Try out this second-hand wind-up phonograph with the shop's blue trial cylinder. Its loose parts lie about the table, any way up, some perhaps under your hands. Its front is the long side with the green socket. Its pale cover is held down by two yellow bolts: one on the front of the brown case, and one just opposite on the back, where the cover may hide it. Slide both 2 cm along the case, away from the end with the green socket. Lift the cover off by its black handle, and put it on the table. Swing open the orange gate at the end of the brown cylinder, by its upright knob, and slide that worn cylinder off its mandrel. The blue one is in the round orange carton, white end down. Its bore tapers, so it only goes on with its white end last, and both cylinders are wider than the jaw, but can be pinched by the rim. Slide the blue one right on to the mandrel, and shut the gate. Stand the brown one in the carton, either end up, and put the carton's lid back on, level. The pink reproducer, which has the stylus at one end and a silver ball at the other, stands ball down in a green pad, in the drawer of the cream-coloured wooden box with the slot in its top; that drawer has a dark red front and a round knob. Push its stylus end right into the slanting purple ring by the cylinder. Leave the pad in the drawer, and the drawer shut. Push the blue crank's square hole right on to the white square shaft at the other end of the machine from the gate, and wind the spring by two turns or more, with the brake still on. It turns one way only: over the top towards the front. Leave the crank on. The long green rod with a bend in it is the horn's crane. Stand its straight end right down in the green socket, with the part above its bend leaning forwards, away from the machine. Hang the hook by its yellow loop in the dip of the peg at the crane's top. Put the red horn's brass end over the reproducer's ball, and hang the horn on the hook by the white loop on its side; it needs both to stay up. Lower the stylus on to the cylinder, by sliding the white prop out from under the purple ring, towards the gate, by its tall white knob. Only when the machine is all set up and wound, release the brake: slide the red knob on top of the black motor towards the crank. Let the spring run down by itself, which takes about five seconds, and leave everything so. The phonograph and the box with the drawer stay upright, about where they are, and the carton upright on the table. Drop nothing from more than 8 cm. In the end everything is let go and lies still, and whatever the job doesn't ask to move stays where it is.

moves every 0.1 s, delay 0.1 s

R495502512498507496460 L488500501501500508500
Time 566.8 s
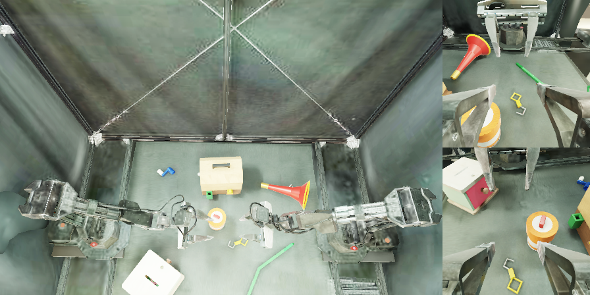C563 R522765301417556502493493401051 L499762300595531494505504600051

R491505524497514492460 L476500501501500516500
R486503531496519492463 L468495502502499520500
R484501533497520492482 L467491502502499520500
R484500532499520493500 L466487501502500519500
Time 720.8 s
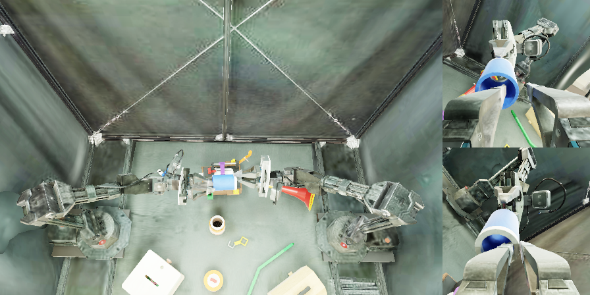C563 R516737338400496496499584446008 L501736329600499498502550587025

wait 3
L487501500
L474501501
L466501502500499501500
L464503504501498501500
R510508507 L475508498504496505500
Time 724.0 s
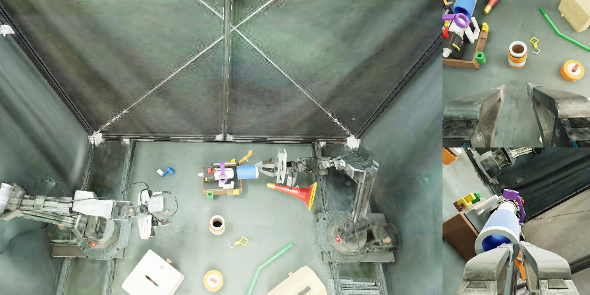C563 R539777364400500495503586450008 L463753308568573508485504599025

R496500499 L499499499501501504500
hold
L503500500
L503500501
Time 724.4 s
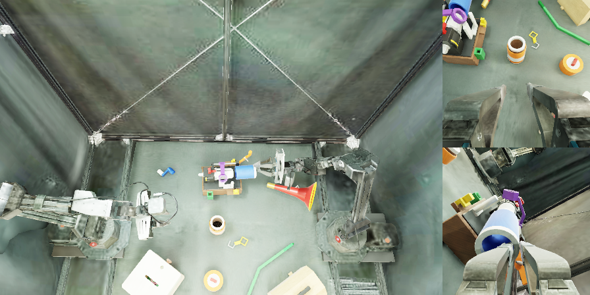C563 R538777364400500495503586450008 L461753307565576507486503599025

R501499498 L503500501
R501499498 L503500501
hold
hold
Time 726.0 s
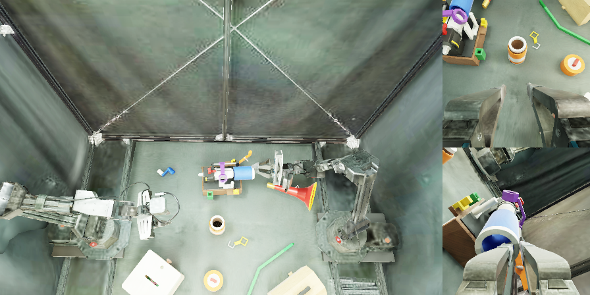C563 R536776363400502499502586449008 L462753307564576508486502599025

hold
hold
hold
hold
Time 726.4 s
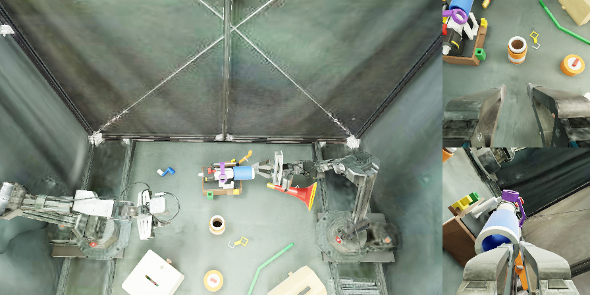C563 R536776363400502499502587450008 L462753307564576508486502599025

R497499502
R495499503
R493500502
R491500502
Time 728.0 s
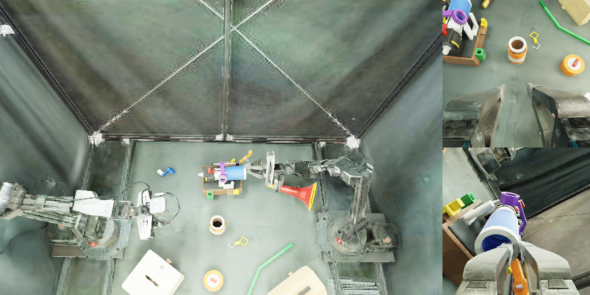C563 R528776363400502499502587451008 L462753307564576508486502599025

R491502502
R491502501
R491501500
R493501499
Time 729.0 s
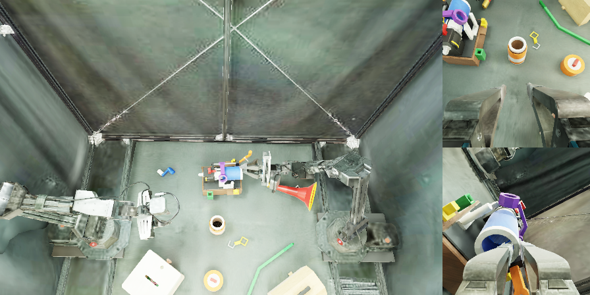C563 R524776362400502500502587451008 L462753307564576508486502599025

hold
hold
hold
hold
R500500500500500500514
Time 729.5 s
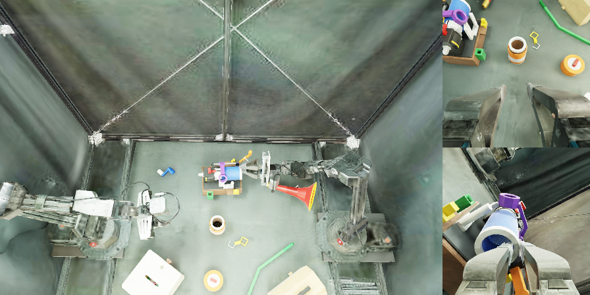C563 R524776362400502499502587450008 L462753307564576508486502599025

R500500500500500500510
R500500500499500500505
hold
hold
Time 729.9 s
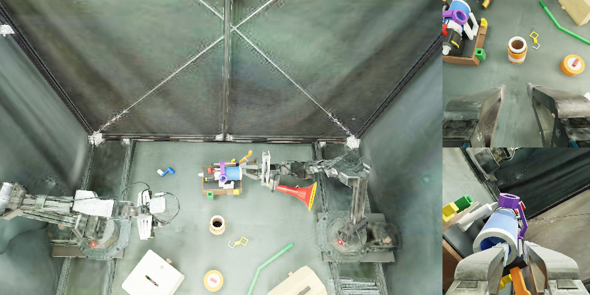C563 R524776362400502499502586450018 L462753307564576508486502599025

hold
R503500500
R506500501
R507501501
R509501502
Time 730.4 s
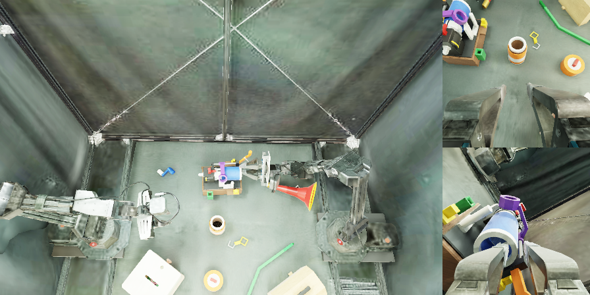C563 R524776362400502498502587450018 L462753307564576508486502599025

R511501502
R511501501
R507500501501501500482
R505500500500501500482
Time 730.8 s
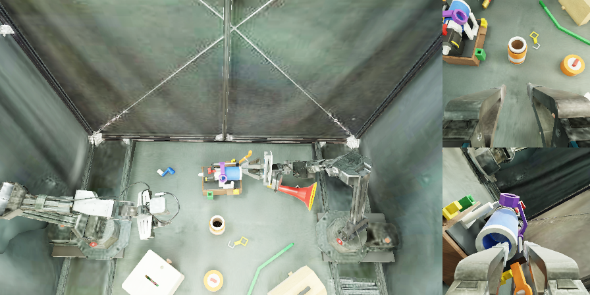C563 R526776362400502498502586450012 L462753307564576508486502599025

R504499500501501500494
R504499500
R503500500
R503499501
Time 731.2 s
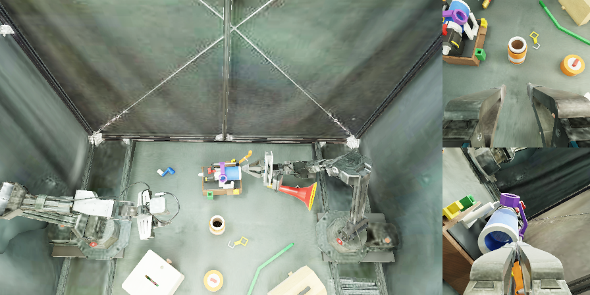C563 R526776362400502498502586450000 L462753307564576508486502599025

R500500500
hold
hold
hold
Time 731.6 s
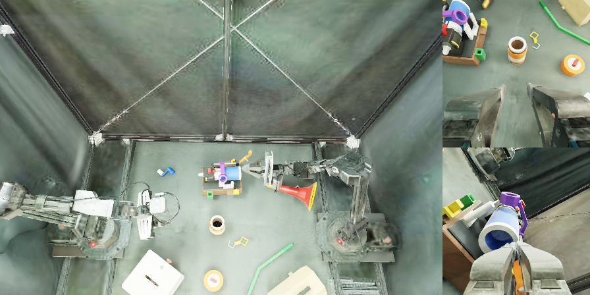C563 R527777362400502499502587450000 L462753307564576508486502599025

hold
R497500499
R494500499
R494500498
R492500497
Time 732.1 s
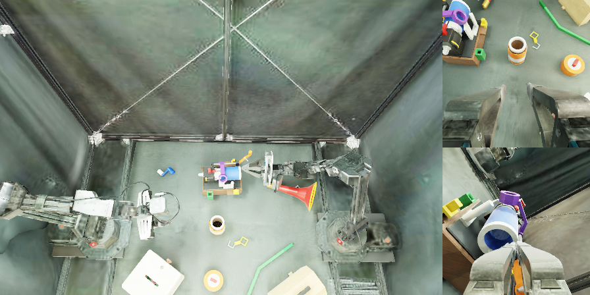C563 R526777363400502500501587450000 L462753307564576508486502599025

R491499499
R491499499
R491499499
R490499499
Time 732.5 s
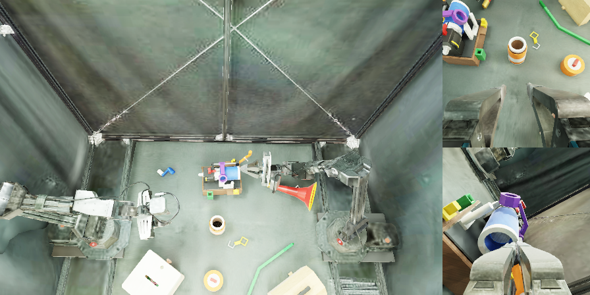C563 R524776362400502500502587450000 L462753307564576508486502599025

R490500499
R491501499
R492501499
R492502499
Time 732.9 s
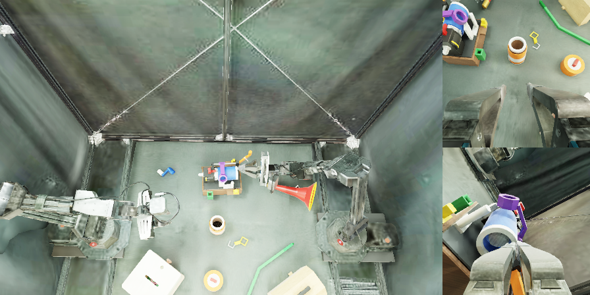C563 R522776362400502500501587451000 L462753307564576508486502599025

R492503499
R492503499
R493503499
R500500500500500500500
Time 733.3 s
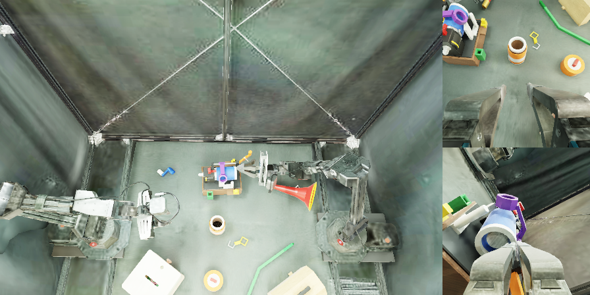C563 R521776363400502501501587451000 L462753307564576508486502599025

R500500500
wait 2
R512499500
R524499501500501499500
R522498503498507494527
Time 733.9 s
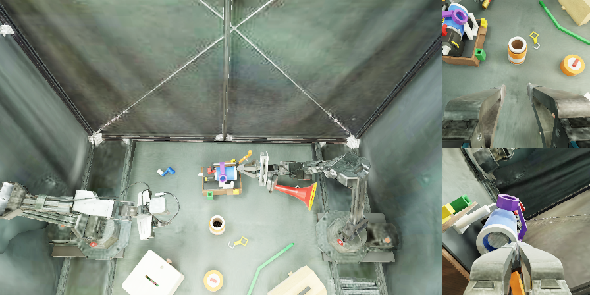C563 R523776362400502500502587451000 L462753307564576508486502599025

R514498505497512489527
R505498504496515486519
R502497504496516485500
R502497506496517485500
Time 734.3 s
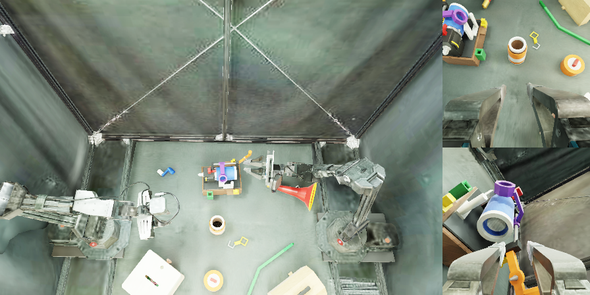C563 R528775365403517518506585448027 L462753307564576508486502599025

R503497508496517486500
R502498508495517486500
R502499508494517485500
R500499507493517485500
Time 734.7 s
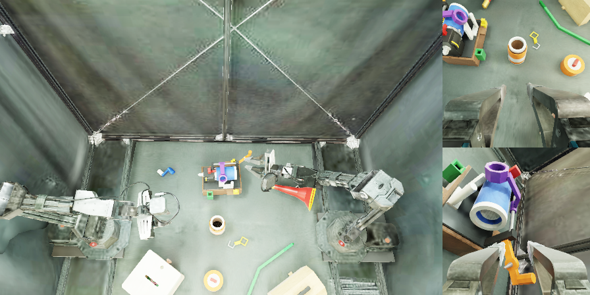C563 R530774367412534534509582443027 L462753307564576508486502599025

R498497508493516485500
R497496507492515485500
R496495506491513485500
R495496505490512485500
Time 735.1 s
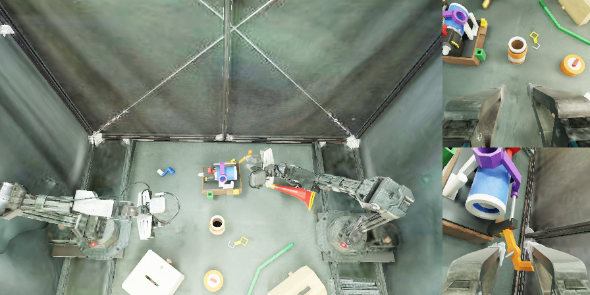C563 R531774369429554545513574434027 L462753307564576508486502599025

R496496505490512485500
R496495504489511485500
R497497505488511485500
R497498506486510485500
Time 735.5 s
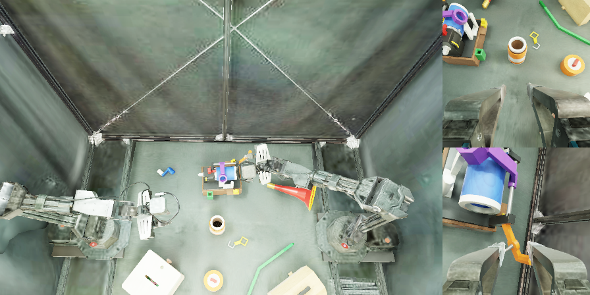C563 R531773371448571547515562423027 L462753307564576508486502599025

R498499506486508484500
R499497507485507484500
R500496510484506485500
R502495512483505486500
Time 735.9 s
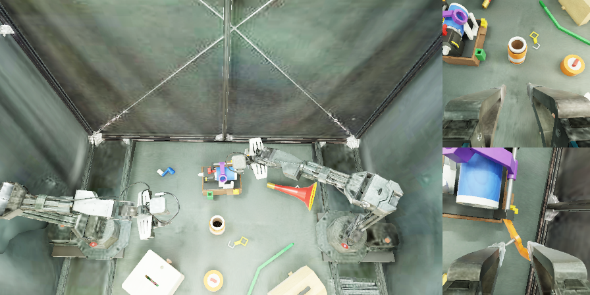C563 R531772372467587536517543412027 L462753307564576508486502599025

R505496515483505486500
R504497512489504491500
R503497510491502493500
R502497510491501493500
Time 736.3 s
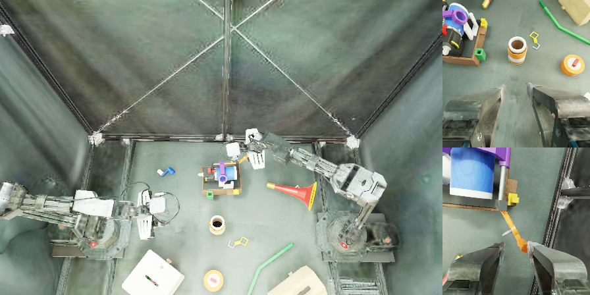C563 R533772376482596521517524404027 L462753307564576508486502599025

R502497509490501493500
R503497509492502494500
R503498509492502493500
R503498509491502492500
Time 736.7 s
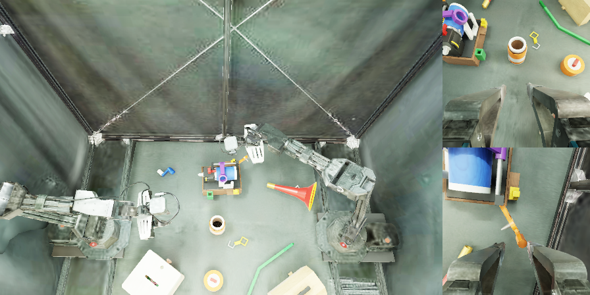C563 R535771377491599510517512402027 L462753307564576508486502599025

R505499508490502491500
R503498507493501494500
R501498505497500497500
R499498503
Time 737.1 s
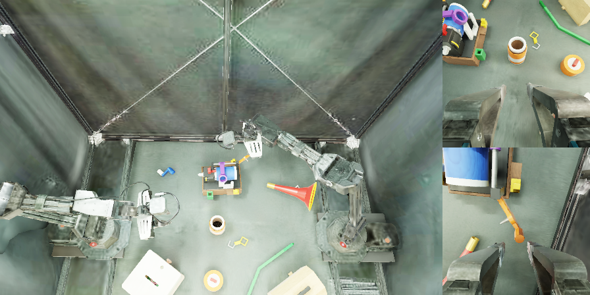C563 R536771379500600500515500401027 L462753307564576508486502599025

R498498502
R498498503
R498498503
R499498502
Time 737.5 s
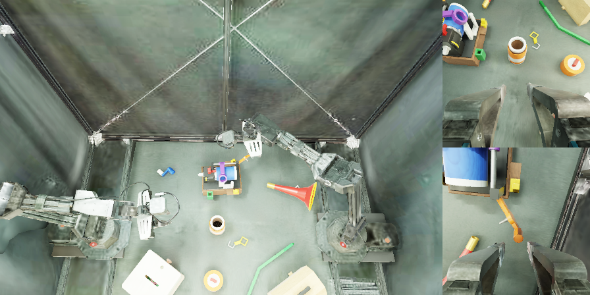C563 R536771379500600500515500401027 L462753307564576508486502599025

hold
hold
hold
hold
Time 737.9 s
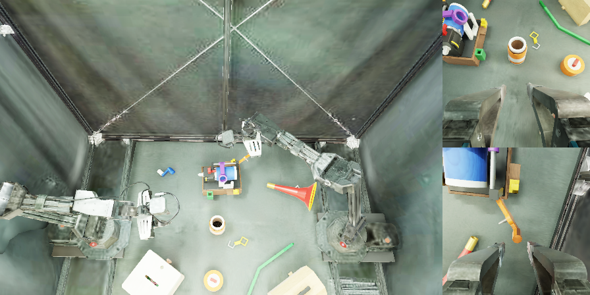C563 R536771380500600500515500401027 L462753307564576508486502599025

R501507501
R501514501
R501519500
R502522500
R502518499499500499487
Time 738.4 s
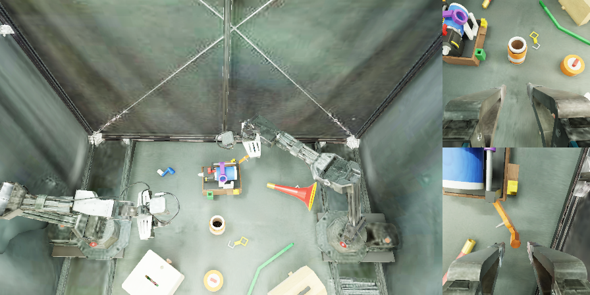C563 R535774380500600501515501401027 L462753307564576508486502599025

R502513499499500499487
R503508499500500500493
R503506498
R503503499
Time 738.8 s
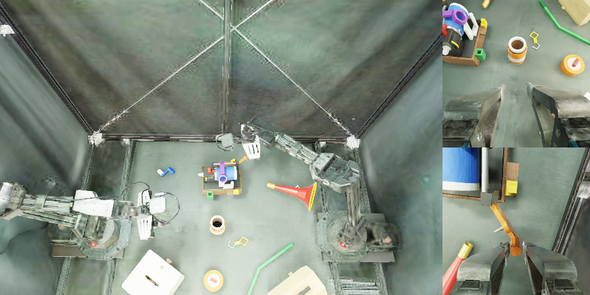C563 R535778380500600501516501401015 L462753307564576508486502599025

hold
R502500498
R502500498
R502497494500503500500
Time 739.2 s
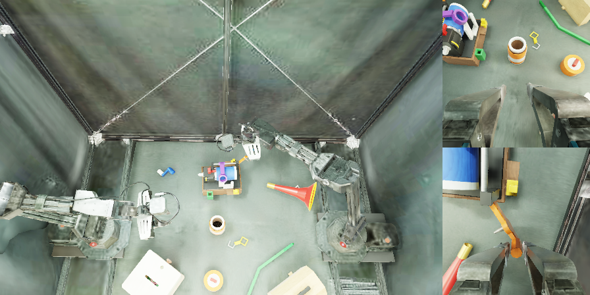C563 R536779380500600501516501401015 L462753307564576508486502599025

R502492490501507501500
R504492483501512501500
R506494479501515501500
R503495475500517501500
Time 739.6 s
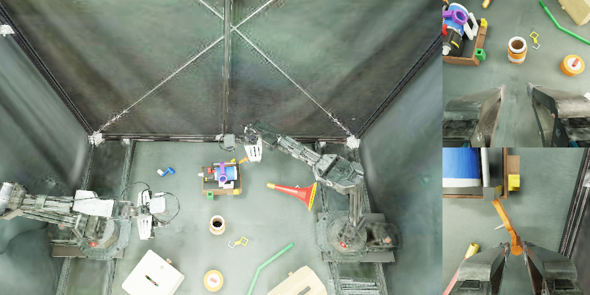C563 R538779377500600501504501400015 L462753307564576508486502599025

R501496473500517501500
R498497472500517501500
R494497472501516502500
R492497473500516502500
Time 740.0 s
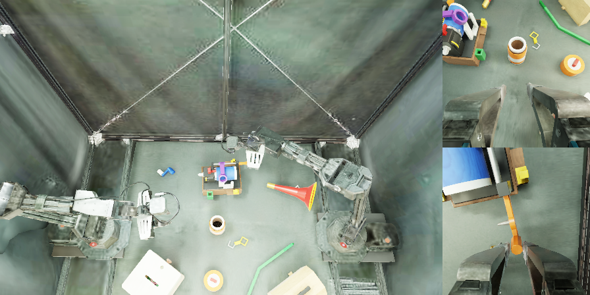C563 R539778370500600501481501402015 L462753307564576508486502599025

R490498474500516501500
R487498475500517501500
R484498476500517501500
R480499479500517501500
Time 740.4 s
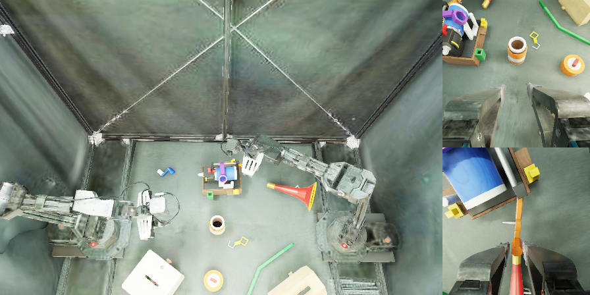C563 R536778362500600501459501409015 L462753307564576508486502599025

R478499482500516501500
R476499484500516501500
R477501487500516501500
R483502490500510500500
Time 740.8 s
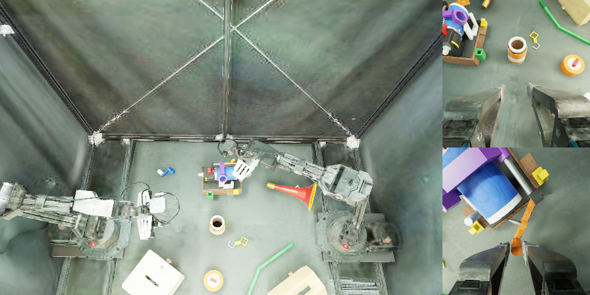C563 R530777356499600501440500420015 L462753307564576508486502599025

R484502494500509500500
R485503495499509500500
R485502496500508500500
R486502496500507500500
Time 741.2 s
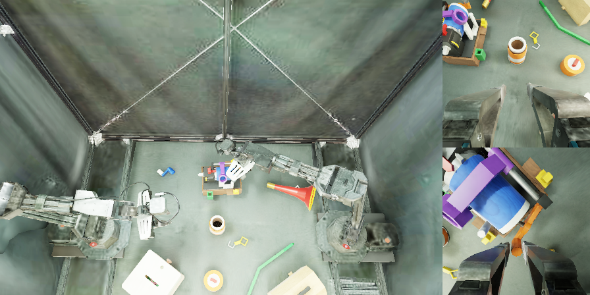C563 R526777355499600501430500428015 L462753307564576508486502599025

R488501495500505500500
R489500496500510500500
R489499496500516500500
R490499496500512500500
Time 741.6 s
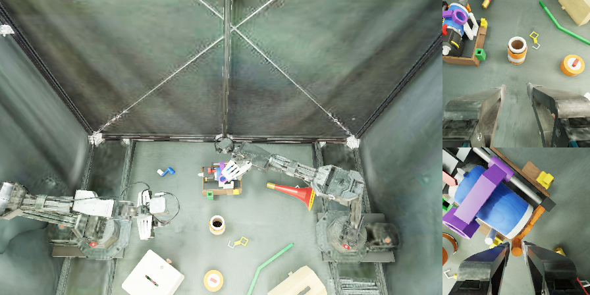C563 R524777355499600501422500437015 L462753307564576508486502599025

R494501497500513499500
R497501498499518499500
R496501497499513499500
R496501497500505500500
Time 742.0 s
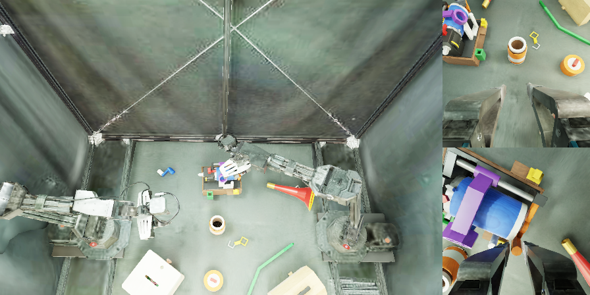C563 R523777355501600501411501454015 L462753307564576508486502599025

R495501497
R496501498
R495501497
R496501498
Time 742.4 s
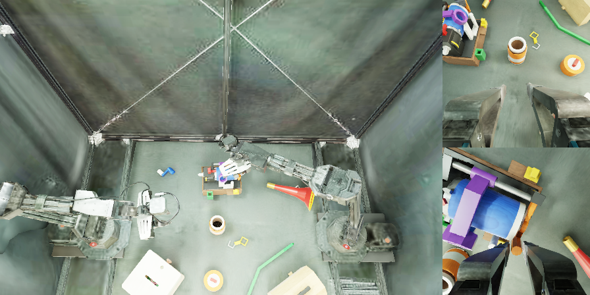C563 R523777355501600500410501456015 L462753307564576508486502599025

R496501498
R496501497
R498500498500499501509
R500499497500499501509
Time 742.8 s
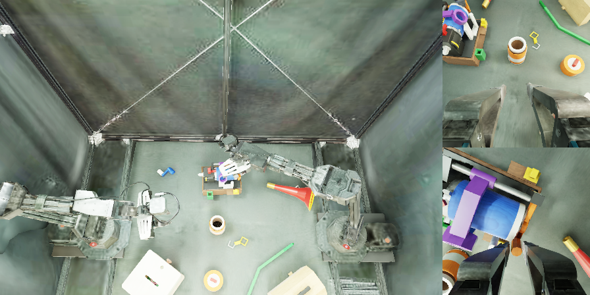C563 R523777355501600501410501456017 L462753307564576508486502599025

R503490498500500500505
R506480499
R504472494500498499507
R502465491501497500507
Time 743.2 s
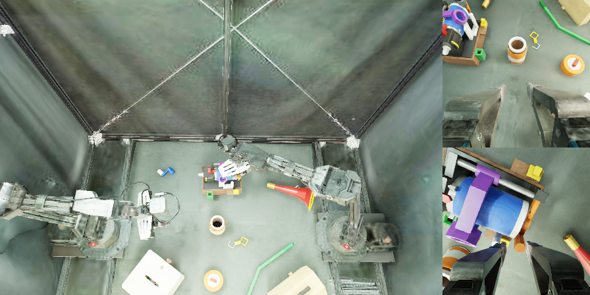C563 R523775353501600500410501455025 L462753307564576508486502599025

R498473479501494500500
R495483469501492499500
R494490466501491498500
R493492464501491499500
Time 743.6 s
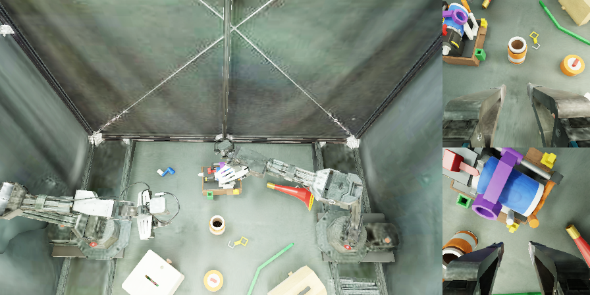C563 R520769344503600500414503448030 L462753307564576508486502599025

R492494465500492499500
R492495465500493499500
R497495479500496500500
R496498479500496500500
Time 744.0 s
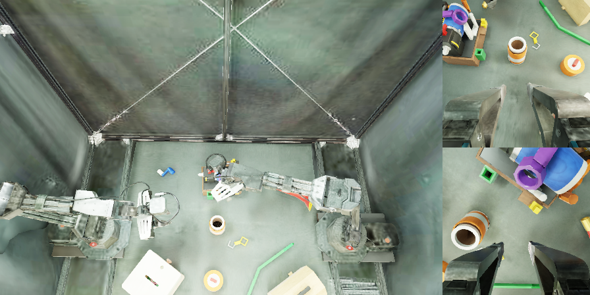C563 R516769331504600500421504439030 L462753307564576508486502599025

R494501476500495499500
R491503469500493499500
R494503477500495499500
R494505477500495499500
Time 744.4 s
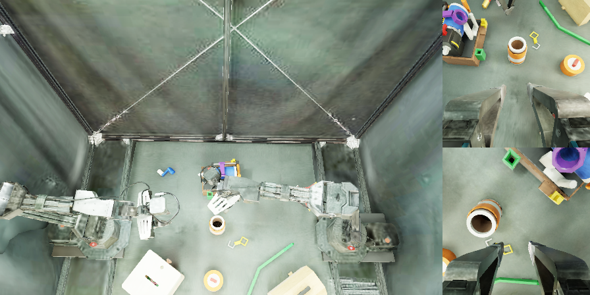C563 R512770318504600501427504432030 L462753307564576508486502599025

R492506476500495499500
R490508470500493499500
R494505478500495499500
R493506477500495499500
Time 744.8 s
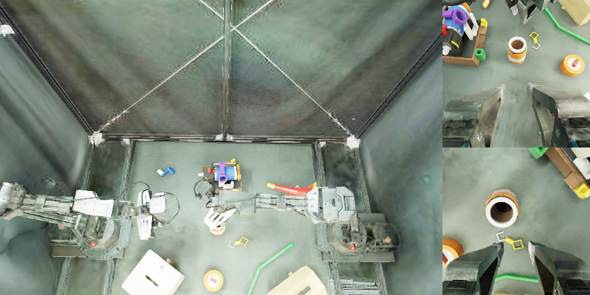C563 R509772310505600501431504427030 L462753307564576508486502599025

R491507476501495500500
R489510470500494500500
R493507479500495500500
R492507480500495500500
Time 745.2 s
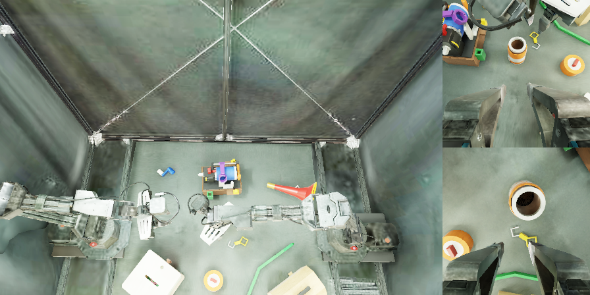C563 R506775299504600501437504422030 L462753307564576508486502599025

R490509478500495500500
R488512473501493500500
R492507480501495500500
R492508480500495501500
